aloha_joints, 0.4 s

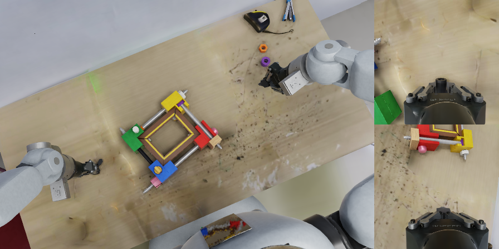R joints -7 10 -62 109 0 -9 -39, 392 -317 139, 28 27 -92, 92 19 34, 0. L joints -18 -39 111 -90 56 -29 9, 376 263 16, -5 -22 -97, 21 95 -22, 24. Camera 145 41 1239, 20 -9 -98, -42 -91 0
[-0.309, -0.688, 1.931, -1.563, 0.972, -0.513, 0.162, 0.24, -0.123, 0.183, -1.089, 1.900, -0.008, -0.159, -0.677, 0.00]

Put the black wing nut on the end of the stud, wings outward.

[-0.391, -0.675, 1.914, -1.646, 0.846, -0.543, 0.315, 0.00, -0.123, 0.183, -1.089, 1.900, -0.008, -0.159, -0.677, 0.00]
